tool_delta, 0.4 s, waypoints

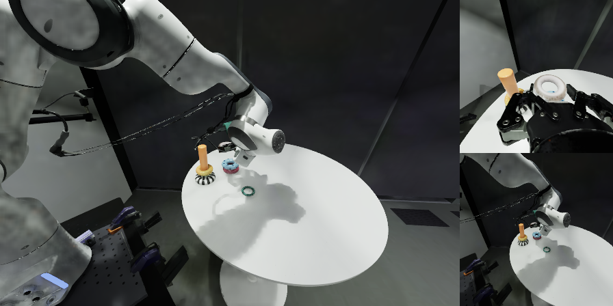R -19 344 686, -48 42 77, 85 0 53, 81. Camera 513, -1 49 87, 100 2 0

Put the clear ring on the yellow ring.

R534456455501500500487
